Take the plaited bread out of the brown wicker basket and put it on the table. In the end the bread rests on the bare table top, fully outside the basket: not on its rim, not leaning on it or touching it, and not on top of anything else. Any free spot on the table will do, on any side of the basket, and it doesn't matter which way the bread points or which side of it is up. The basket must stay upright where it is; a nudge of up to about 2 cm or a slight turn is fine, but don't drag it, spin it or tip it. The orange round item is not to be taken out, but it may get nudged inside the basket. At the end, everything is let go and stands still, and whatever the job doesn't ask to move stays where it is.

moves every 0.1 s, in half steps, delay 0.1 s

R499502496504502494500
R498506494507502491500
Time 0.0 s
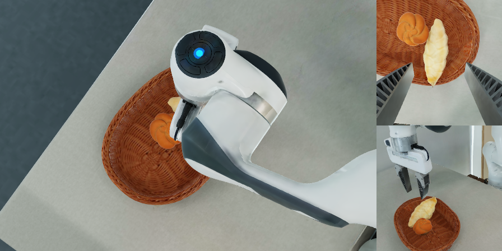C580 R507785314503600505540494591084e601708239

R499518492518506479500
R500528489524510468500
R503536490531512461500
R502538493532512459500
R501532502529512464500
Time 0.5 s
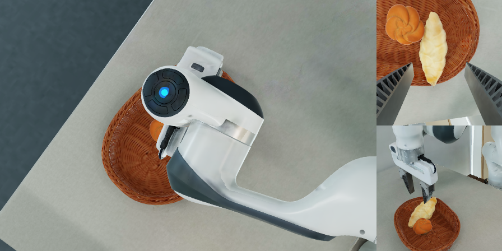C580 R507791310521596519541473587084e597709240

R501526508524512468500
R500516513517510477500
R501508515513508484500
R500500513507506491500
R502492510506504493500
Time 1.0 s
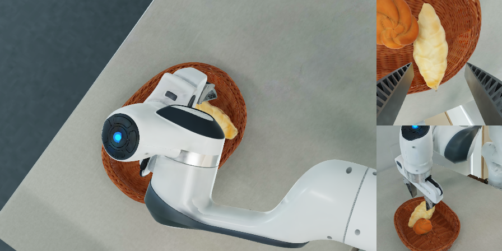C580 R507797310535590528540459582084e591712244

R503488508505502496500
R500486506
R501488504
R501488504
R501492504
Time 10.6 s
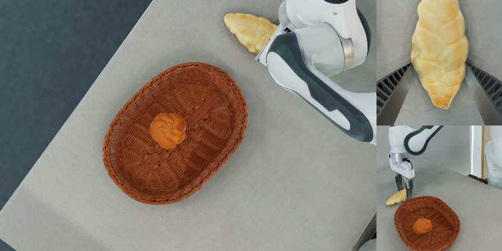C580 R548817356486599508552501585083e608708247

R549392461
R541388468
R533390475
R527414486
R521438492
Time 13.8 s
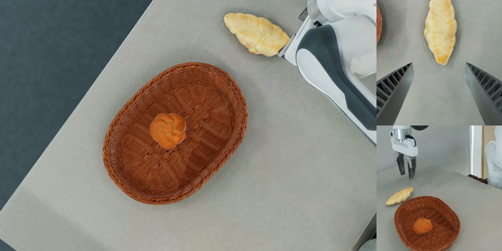C580 R556793351486599509552500585083e614706236

done
